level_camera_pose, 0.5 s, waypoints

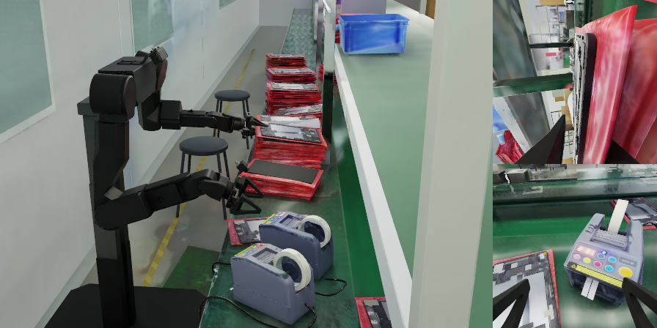R 37 691 1551, 92 38 -8, -10 4 -99, 99. L 79 672 2278, 98 18 5, -19 98 2, 23. Camera 857, 0 34 94, 100 0 0
R509673638592538492490504401099 L520668819598518505481598502023

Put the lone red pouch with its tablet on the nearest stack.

L506672818598521505479598502024
